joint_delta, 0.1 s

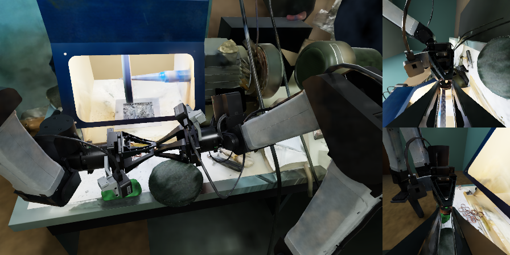R joints 14 95 39 18 -74 -36, 277 -17 148, -1 98 -18, 100 1 -1, 22. L joints -17 107 27 78 67 91, 277 5 149, 10 -99 -1, -3 1 -100, 23. Camera -84 3 549, 72 -18 -67, -16 -98 9

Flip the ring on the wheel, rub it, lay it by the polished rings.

R500500500500500499496 L500503500506500498495
